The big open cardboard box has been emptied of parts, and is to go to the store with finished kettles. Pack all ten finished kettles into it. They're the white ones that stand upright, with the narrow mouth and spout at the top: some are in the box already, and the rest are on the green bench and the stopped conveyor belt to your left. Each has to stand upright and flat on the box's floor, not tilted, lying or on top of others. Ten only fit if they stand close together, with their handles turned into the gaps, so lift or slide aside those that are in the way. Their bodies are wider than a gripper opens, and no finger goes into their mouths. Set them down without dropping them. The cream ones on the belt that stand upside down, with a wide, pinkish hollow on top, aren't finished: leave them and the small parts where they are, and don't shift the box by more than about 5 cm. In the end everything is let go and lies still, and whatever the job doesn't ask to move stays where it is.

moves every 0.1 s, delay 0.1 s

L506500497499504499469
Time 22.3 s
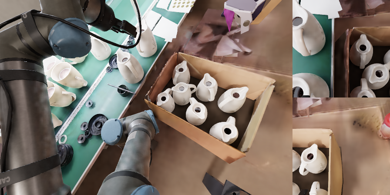C563 R616586268525587543584503445087 L461587363524587543585503447088

L513500494498509498469
L530501485498521499469
L543501479498530501484
L558517472498541503500
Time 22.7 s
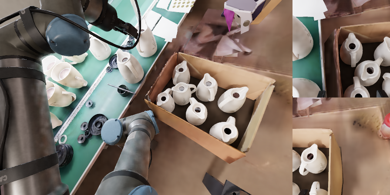C563 R616586268525587543584503445087 L468588359531588536575500434057

L565532469498546503500
L569558466498549503500
L568570466499549503500
L567580466499549503500
